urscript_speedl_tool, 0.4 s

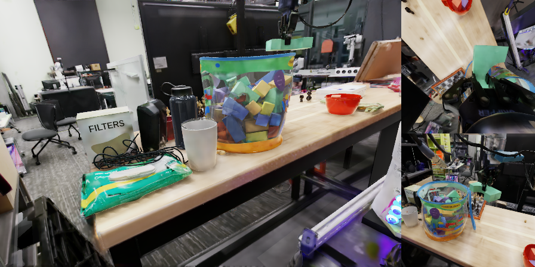R 344 -61 846, -4 100 -1, -2 -1 -100, 31. Camera 269, -3 33 94, 100 8 0

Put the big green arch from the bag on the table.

speedl(in_tool([0.086, -0.059, 0.056, 0.01, -0.01, 0.05]), a=5)
rq_move(254)
